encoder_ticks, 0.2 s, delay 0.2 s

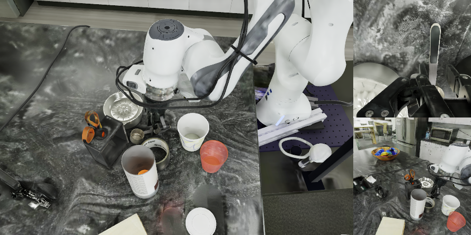R joints 15 -9 2 -145 2 146 -6, 468 152 38, 15 6 -99, -37 93 0, 32. Camera 426 573 722, -4 -55 -83, -100 7 0
2224,1943,2074,401,2067,3704,1979,32

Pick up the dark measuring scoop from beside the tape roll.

2223,1974,2074,404,2066,3733,1978,32
